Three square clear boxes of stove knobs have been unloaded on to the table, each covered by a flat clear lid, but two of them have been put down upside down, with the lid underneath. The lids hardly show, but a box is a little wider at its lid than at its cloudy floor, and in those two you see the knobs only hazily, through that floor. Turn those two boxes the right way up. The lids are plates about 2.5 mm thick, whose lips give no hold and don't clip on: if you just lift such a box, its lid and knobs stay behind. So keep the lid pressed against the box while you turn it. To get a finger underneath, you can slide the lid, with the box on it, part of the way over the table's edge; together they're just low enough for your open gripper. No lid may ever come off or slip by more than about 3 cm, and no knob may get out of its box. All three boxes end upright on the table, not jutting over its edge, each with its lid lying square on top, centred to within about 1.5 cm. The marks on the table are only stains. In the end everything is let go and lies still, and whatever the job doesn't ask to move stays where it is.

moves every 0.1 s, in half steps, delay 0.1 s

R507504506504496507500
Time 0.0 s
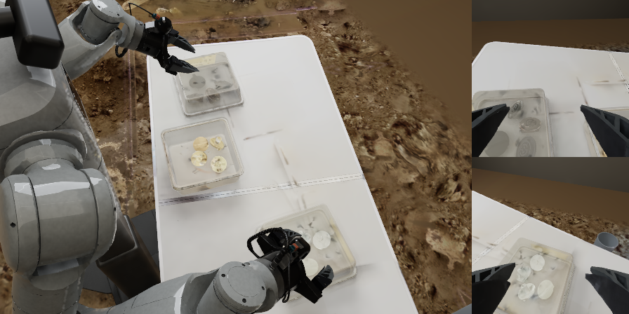C558 R543690313563559550564497423079e432677268 L476693449580559512518495402079e369677389

R516510511510494517500
R538520521515490527500
R554530531520486534500
R573540543517490538500
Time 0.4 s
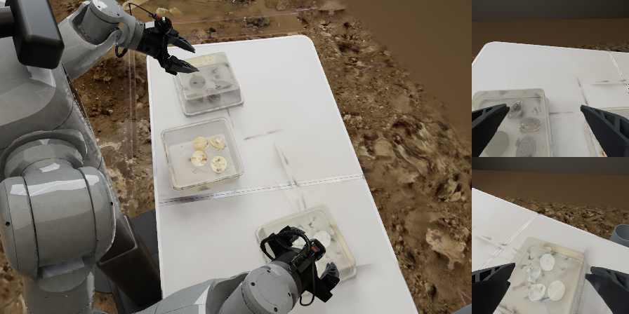C558 R548695317547564561568518429079e445676264 L476693449580559512518495402079e369677389

R586546549514496539500
R588556549502504538500e661402414
R593572548491508541500e668406455
R601588547479516540500e670418501
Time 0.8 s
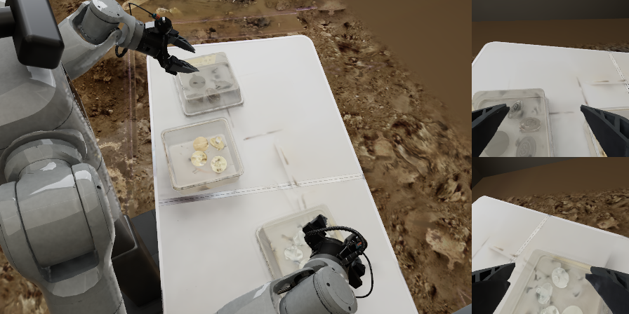C558 R562703329532567567562538432079e470668258 L476693449580559512518495402079e369677389

R605586541471518531500e656434543
R588572543466516520500
R578566548463516515500
R557568551461514512500
